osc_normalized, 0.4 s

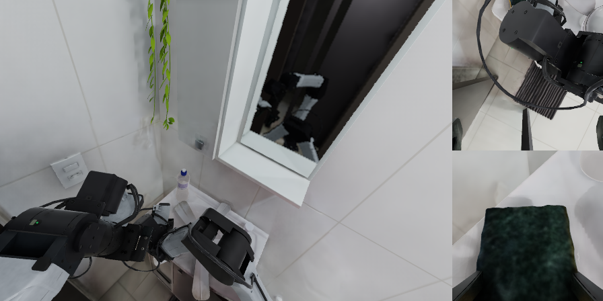R 464 1 28, 78 -9 -61, -20 -97 -11, 57. L 293 92 285, 33 -18 -92, -44 -90 2, 97. Camera 48 23 763, 67 -42 -61, -39 -90 19

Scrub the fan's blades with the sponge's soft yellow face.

[0.004, -0.009, -0.067, -0.009, 0.020, -0.008, 0.14, -0.004, -0.004, 0.002, 0.006, -0.010, -0.008, -1.00]
